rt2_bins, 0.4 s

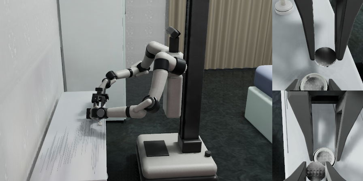R 496 -19 41, 11 74 -66, 99 -14 1, 18. L 511 10 11, -12 -89 -45, -99 14 -1, 28. Base. Camera 415 1811 826, -8 -94 -34, -100 8 0

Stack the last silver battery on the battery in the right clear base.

0 130 131 124 127 130 128 212 128 128 128 128 128 128 188 128 128 128
